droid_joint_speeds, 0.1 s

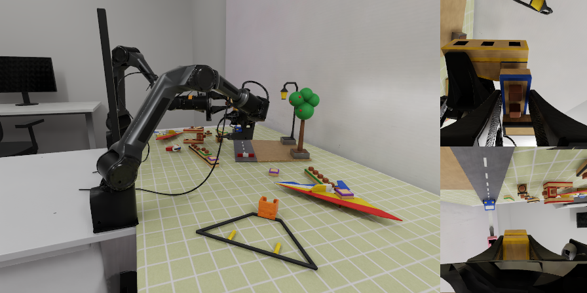R joints 18 129 -98 81 61 74, 452 46 140, 13 94 -33, -99 16 6, 31. L joints -36 98 -43 -19 -54 -100, 404 49 213, 91 -40 3, 11 32 94, 31. Camera 32 -842 319, 35 89 -28, 93 -36 1

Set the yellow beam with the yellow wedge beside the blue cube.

[0.00, 0.00, 0.00, 0.00, -0.01, 0.00, 1.00, 0.01, 0.03, -0.05, 0.02, 0.02, -0.01, 1.00]
